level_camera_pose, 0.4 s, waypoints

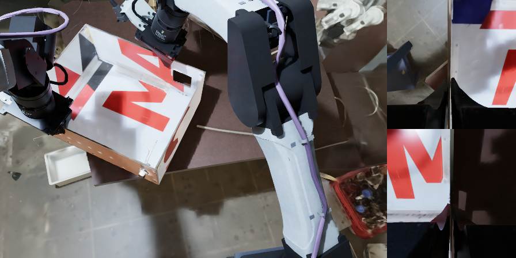R -31 543 436, -30 94 14, 41 -1 91, 3. L -249 543 248, -30 94 13, 40 0 92, 3. Camera 655, 6 90 42, 100 -7 0
R492636359470594514541499591003 L438636312470594513540500592003

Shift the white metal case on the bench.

R491637352474594520564501577000 L426636323475594521565500576000
